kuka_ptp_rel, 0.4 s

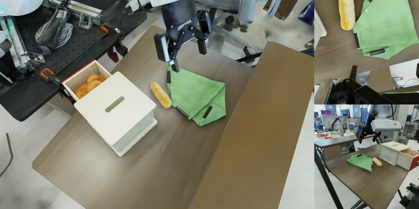R joints 20 42 2 -89 146 209 -121, 647 135 146, 46 -9 -88, 18 98 0, 88. Camera 803 -166 558, -30 34 -89, 75 67 0

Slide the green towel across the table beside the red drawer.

PTP_REL {A1 -0.01, A2 0.02, A3 -0.01, A4 0.03, A5 0.07, A6 0.02, A7 -0.10}
GRIP(88.0)
